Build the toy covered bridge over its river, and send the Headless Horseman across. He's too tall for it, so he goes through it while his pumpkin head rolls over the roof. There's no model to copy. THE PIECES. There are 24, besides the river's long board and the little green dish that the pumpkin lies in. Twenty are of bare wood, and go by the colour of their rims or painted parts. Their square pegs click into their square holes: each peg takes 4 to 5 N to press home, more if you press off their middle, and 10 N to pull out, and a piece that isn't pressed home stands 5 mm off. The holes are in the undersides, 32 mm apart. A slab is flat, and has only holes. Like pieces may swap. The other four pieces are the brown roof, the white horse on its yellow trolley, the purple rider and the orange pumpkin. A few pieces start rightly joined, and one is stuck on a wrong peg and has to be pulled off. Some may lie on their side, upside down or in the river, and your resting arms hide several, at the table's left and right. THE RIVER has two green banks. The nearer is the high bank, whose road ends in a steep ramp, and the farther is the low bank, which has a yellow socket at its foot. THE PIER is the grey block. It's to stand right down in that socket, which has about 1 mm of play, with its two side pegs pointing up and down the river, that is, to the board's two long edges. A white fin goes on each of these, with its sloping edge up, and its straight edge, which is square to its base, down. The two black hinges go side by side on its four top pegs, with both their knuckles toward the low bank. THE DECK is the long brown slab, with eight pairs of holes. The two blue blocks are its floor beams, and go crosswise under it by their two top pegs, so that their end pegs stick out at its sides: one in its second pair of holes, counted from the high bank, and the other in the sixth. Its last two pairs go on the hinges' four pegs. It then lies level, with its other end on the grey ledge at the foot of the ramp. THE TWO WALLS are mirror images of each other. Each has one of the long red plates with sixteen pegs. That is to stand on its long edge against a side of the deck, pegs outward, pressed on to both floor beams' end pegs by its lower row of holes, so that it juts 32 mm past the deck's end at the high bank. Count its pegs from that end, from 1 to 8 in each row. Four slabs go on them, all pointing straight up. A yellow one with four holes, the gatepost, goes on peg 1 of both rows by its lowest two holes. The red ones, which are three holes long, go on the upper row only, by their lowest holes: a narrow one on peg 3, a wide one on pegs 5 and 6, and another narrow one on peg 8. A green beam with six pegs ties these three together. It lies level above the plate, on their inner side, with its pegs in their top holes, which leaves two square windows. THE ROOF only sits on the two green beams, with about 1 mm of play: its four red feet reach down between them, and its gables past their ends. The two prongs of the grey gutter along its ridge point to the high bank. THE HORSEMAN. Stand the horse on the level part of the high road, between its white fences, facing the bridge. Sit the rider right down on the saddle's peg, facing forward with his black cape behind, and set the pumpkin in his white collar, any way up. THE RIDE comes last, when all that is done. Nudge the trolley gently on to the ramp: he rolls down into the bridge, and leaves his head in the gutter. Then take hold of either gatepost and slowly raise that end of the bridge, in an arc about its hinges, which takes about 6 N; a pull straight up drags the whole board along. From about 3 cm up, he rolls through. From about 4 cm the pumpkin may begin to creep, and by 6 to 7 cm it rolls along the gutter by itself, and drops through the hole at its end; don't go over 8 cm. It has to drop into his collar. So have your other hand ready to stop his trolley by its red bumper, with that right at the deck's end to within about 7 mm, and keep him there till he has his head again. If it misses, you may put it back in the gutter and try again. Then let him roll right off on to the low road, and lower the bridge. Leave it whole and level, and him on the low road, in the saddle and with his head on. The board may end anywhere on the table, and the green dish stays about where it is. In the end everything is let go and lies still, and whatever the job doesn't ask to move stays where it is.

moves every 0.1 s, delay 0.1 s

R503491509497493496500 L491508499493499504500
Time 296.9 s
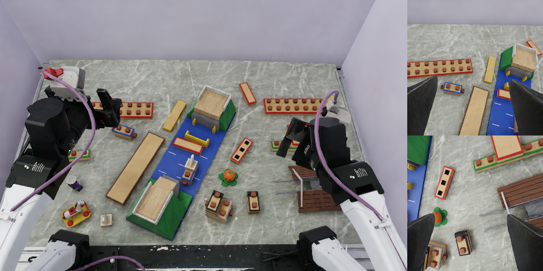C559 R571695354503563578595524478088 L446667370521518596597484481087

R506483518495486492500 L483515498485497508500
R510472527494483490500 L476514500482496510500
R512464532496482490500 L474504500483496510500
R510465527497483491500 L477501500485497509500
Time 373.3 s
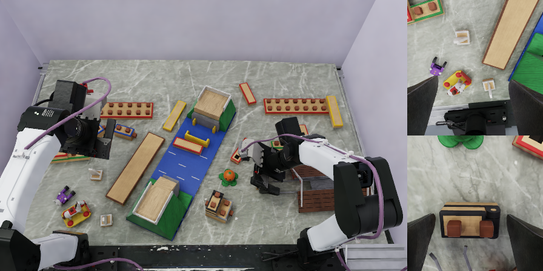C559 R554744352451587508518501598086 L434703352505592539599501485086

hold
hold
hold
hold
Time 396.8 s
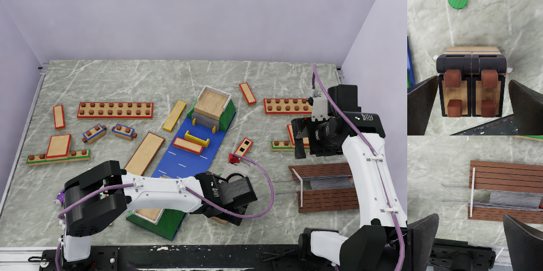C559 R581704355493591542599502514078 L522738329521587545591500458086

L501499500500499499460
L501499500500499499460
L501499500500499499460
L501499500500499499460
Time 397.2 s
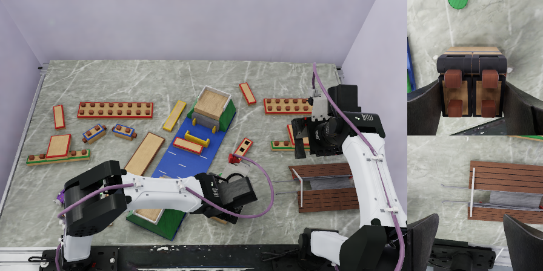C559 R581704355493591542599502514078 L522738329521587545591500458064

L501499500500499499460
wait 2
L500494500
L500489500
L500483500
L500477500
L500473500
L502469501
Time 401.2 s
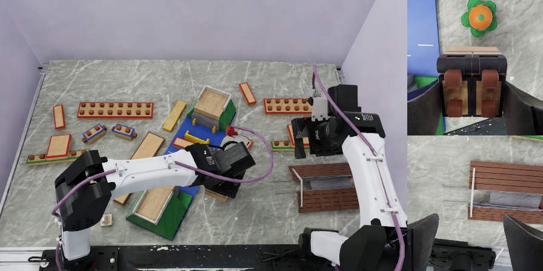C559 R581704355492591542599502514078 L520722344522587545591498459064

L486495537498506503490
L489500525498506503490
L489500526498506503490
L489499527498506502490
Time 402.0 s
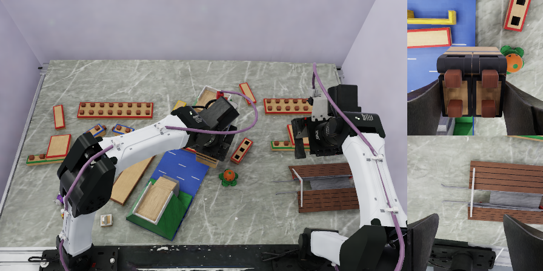C559 R581704355492591542599502514078 L512720367521587544591499459064

L491496535499505501490
L493497526499504501490
L490498529500503501490
L492499526500504501490
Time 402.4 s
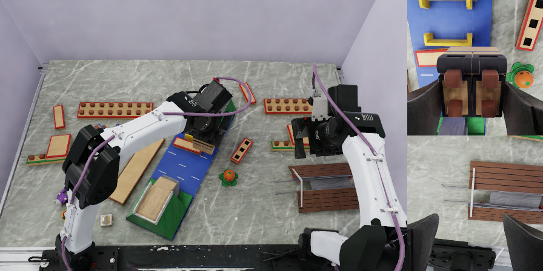C559 R581704355492591542599502514078 L509719379521587545591500459064

L494499527500504500490
L496499524500504499490
L494499519500503500490
L496502513500503500490
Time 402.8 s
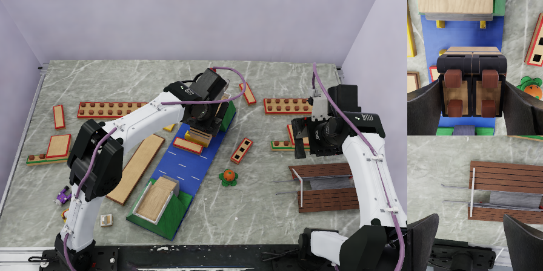C559 R581704355492591542599502514078 L508719387522586546591500458064

L498505509499503500490
L499507506
L500507507
L499506508500502499490
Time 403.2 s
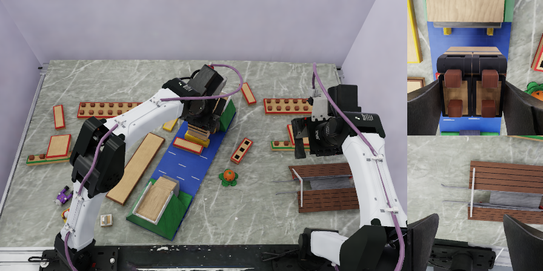C559 R581704355492591542599502514078 L507721389521587545591500458064

L500503509
L501503509501501498490
L502502508
L503501506
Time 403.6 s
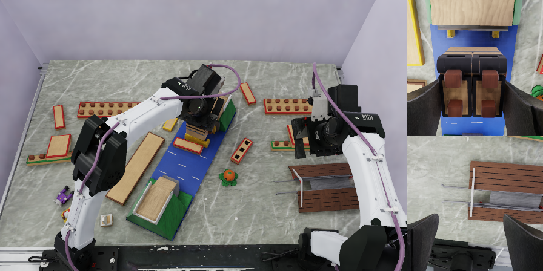C559 R581704355492591542599502514078 L506723391520587544591500458064

L503499505
L504497504502502498490
L504496504502502498490
L504496504502502498490
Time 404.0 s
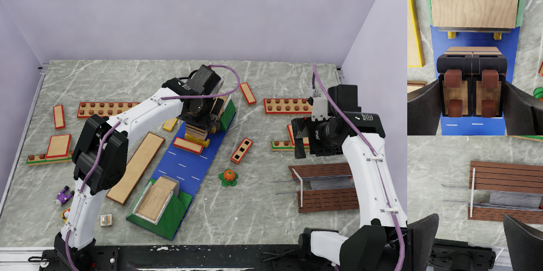C559 R581704355492591542599502514078 L506724391520587545591500458064

L503497503
L503497502
L502497502
L501498500
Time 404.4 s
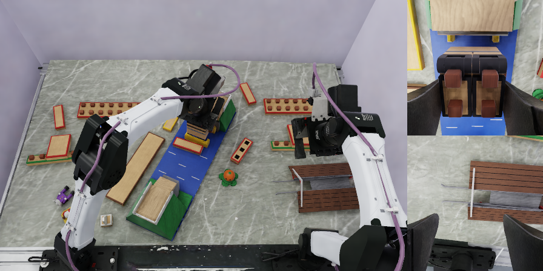C559 R581704355492591542599502514078 L506723392522586545590500457064

hold
hold
hold
L499512502
L499523504
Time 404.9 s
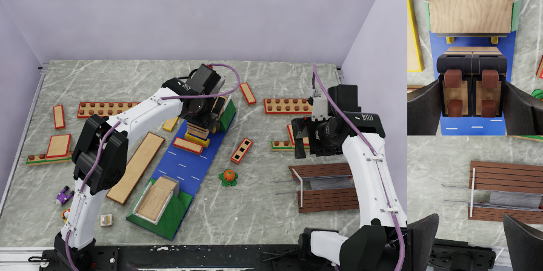C559 R581704355492590542599502514078 L507723393522586546590499457064

L499526504
L500524505
L503519509
L503513507
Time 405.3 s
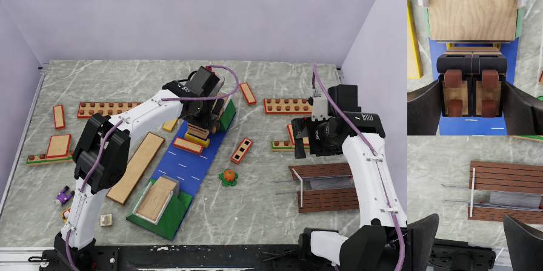C559 R581704355492590542599502514078 L507728394523586546590499457064

L503507506
L501504503
L501505502
L501509502
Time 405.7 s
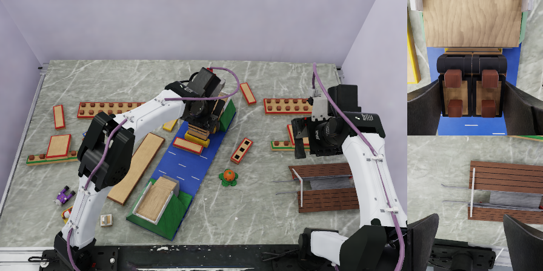C559 R581704355492590542599502514078 L507730395522586545590499457064

L500513501
L501513501
L501516501
L501517501
L501518501
L501519502
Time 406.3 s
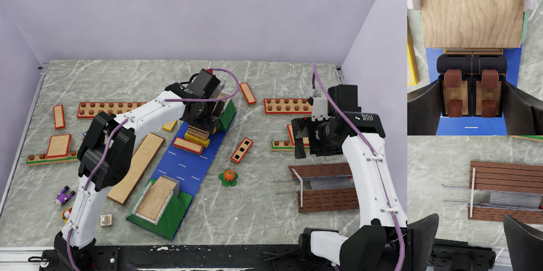C559 R581704355492590542599502514078 L507731395523586545590499457064

L501520502
L501521501
L501519501
L501516501
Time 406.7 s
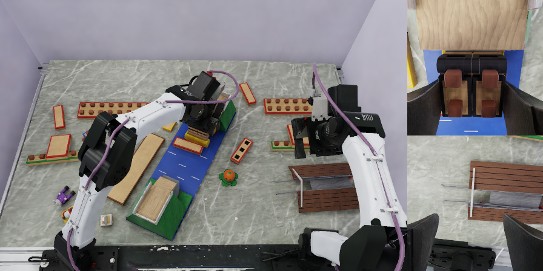C559 R581704355492590542599502514078 L507734395523586545590499457064

L501513501
L501511501
L501510501
L501507501
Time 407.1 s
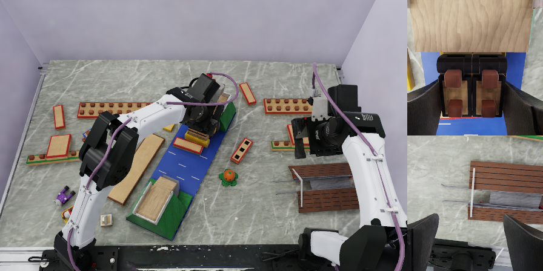C559 R581704355492590542599502514078 L507736395522586545590499457064

L500503501
L500503501
L500503501500500500515
L500503501500500500515
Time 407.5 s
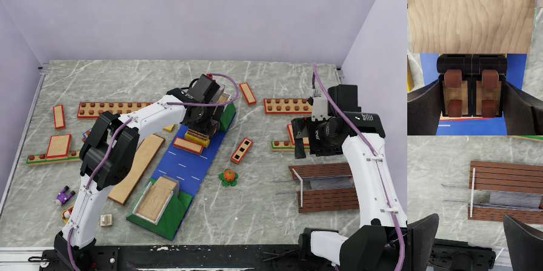C559 R581704355492590542599502514078 L507736395522586545590499457064

L500503501500500500514
L497505497
L495507494497500503500
L494507493497500503500
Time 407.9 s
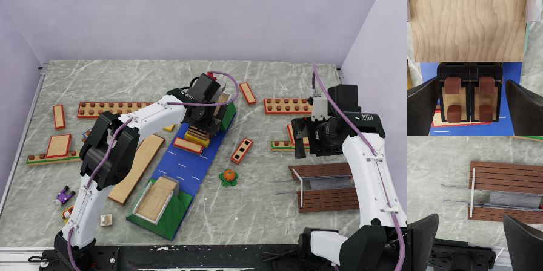C559 R581704355492590542599502514078 L509736397525584548590498457078

L494506493497500503500
L495504494497499503500
L496502495498499502500
L497501497
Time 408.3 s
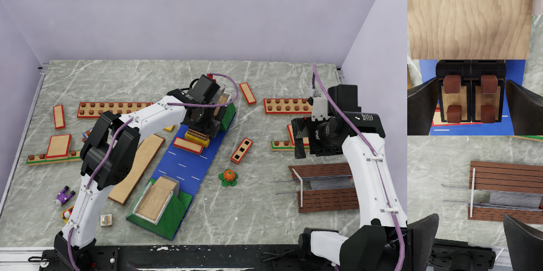C559 R581704355492590542599502514078 L508737396523586546590499457078

hold
hold
hold
hold
hold
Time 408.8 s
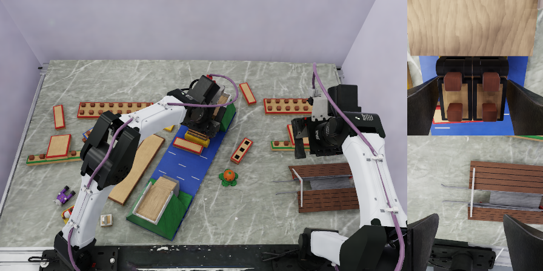C559 R581704355492590542599502514078 L507737396522586545590500457078

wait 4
L501498501
L501498501
L501498501
L502498501
L501498501
L501498501
L501498501
L501498501
L501498501
L501498501
L501498501
L501498501
L501498501
L498489495499501501500
L495479489498501502500
L493466485497501502500
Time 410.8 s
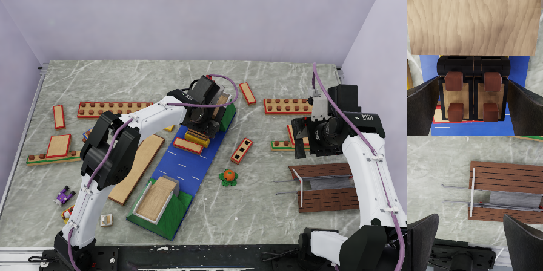C559 R581704355492590542599502514078 L506738395521587544590500457078

L492452485
L493436486
L492430485
L480447482500498500500
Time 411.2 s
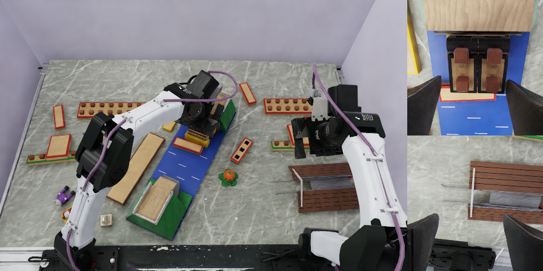C559 R581704355492590542599502514078 L504726392520588543591500457078

L467468479497496503500
L460488477494495505500
L455502476491494506500
L451507477491494507500
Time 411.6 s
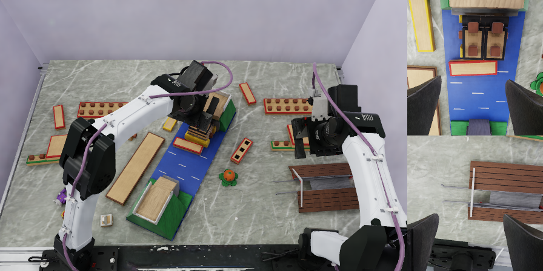C559 R581704355492590542599502514078 L497718387517589542592501460078

L450506475491494506500
L464500480493496504500
L466497481494497503479
L465498480493497503479
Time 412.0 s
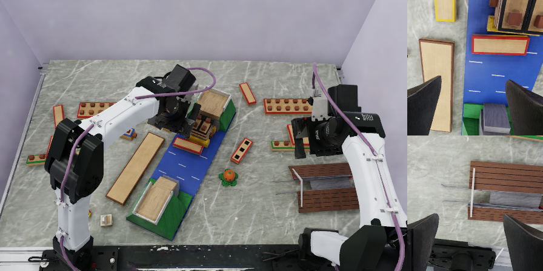C559 R581704355492590542599502514078 L485720382510593536594503466072

L457503474491496504486
L465501478492497503500
L465501478492498502500
L465502476491499501500
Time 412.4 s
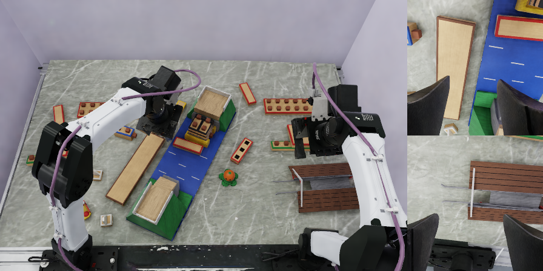C559 R581704355492590542599502514078 L473721378505595531596504473057

L458504472489499502500
L467502476491500501500
L467501477491500501500
L467503475491501501500
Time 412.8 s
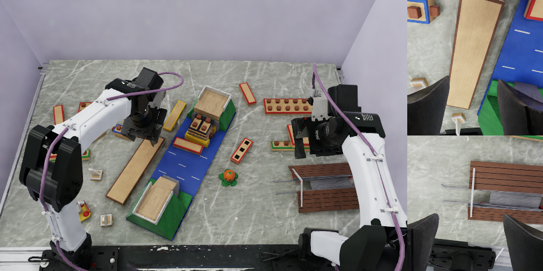C559 R581704355492590542599502514078 L462722373502597525597504478057

L460505471489500501500
L468503475490501500500
L467503475490500500500
L468503474490501499500
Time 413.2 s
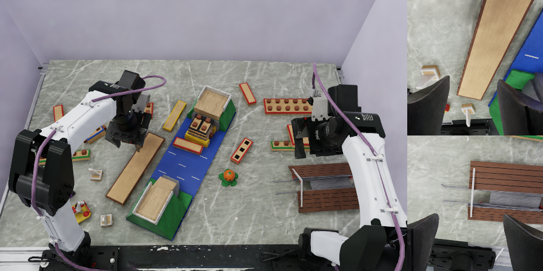C559 R581704355492590542599502514078 L451724369500598519598503482057

L462505469489500499500
L469503473490501499500
L469503476491500499500
L472503477491501498500
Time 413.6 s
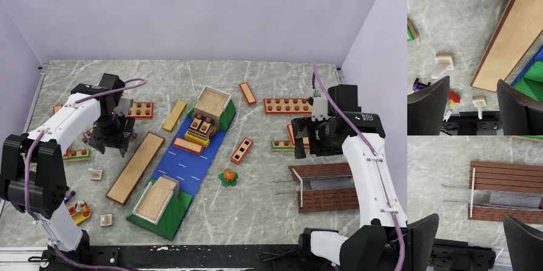C559 R581704355492590542599502514078 L440725364499599512599503487057

L471505476491501498500
L472503476491500498500
L482501480493502498500
L489503482494502498500
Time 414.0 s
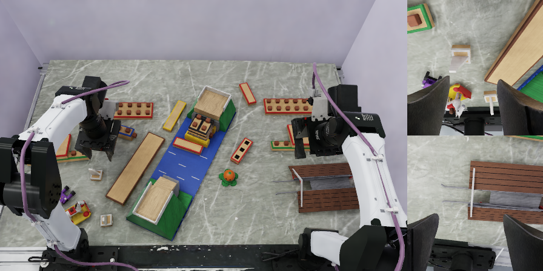C559 R581704355492590542599502514078 L431727361499600507600502491057

L492506482494502497500
L493508482494501497500
L493507485495501497500
L494506488496501498500
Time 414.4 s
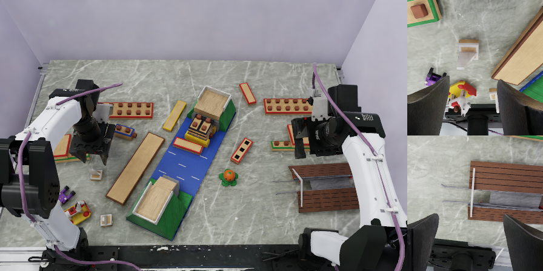C559 R581704355492590542599502514078 L428728358499600503600501492057

L496506489497502498500
L496506489496501497500
L496507489496501497500
L498504491497501497500
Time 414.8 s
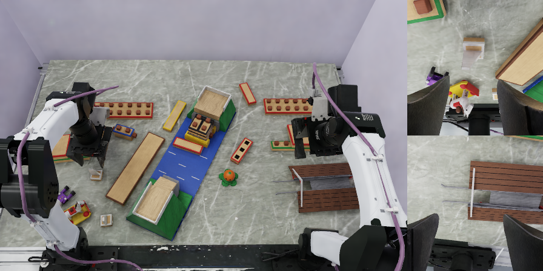C559 R581704355492590542599502514078 L426730357500600503600501494057

L500504491497502498500
L502503491497503498500
L503502492497503498500
L503502492497503498500
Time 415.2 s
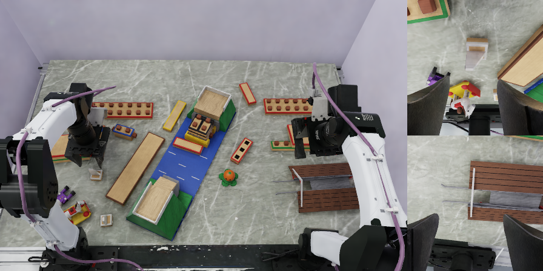C559 R581704355492590542599502514078 L426730357499600503600501495057

L502502492497503498500
L502502492497503498500
L502501493497502498500
L502500495
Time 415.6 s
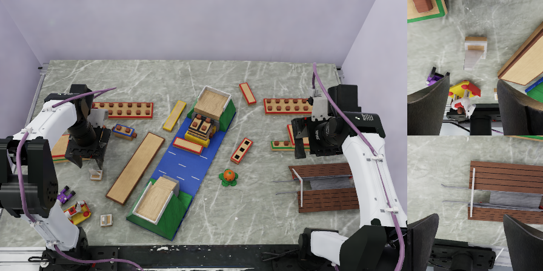C559 R581704355492590542599502514078 L426731356501600501600499492057

L501499496
L500499497
hold
hold
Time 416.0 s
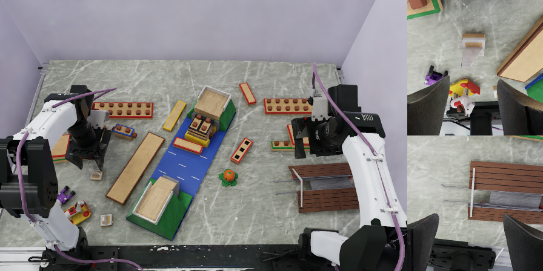C559 R581704355492590542599502514078 L427731355502600499600498491057

hold
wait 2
L499507502
L500515502
L500522502
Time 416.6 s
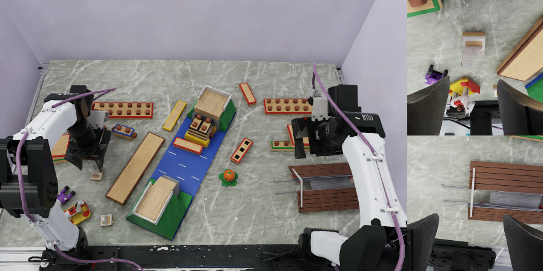C559 R581704355492590542599502514078 L426731354502600499600498492057

L500528503
L500528506
L500527507
L500524508
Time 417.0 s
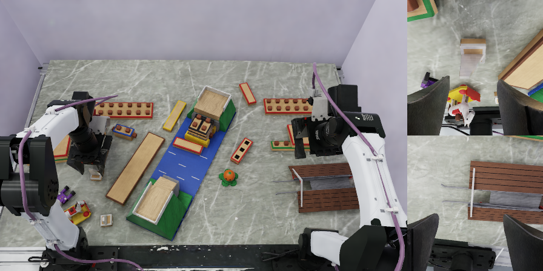C559 R581704355492590542599502514078 L426738353502600498600498492057

L500518507
L500515506
L500515505
L500516504
